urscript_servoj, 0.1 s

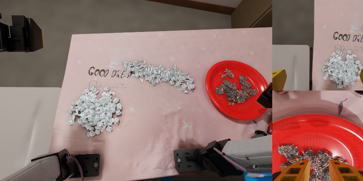R joints -50 103 73 -62 3 91, 194 -472 74, -7 0 -100, -63 77 5, 24. L joints 12 79 98 -83 6 11, 280 272 306, 44 -2 -90, -1 -100 2, 94. Camera 61 25 570, 35 -5 -94, -5 -100 4
servoj([-0.8755, 1.7976, 1.2683, -1.0858, 0.0488, 1.5834]) # right
rq_move(190) # right
servoj([0.2099, 1.3710, 1.7039, -1.4564, 0.1127, 0.1941]) # left
rq_move(0) # left

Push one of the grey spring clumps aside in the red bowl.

servoj([-0.8959, 1.8167, 1.1867, -0.9482, -0.0008, 1.5834]) # right
rq_move(193) # right
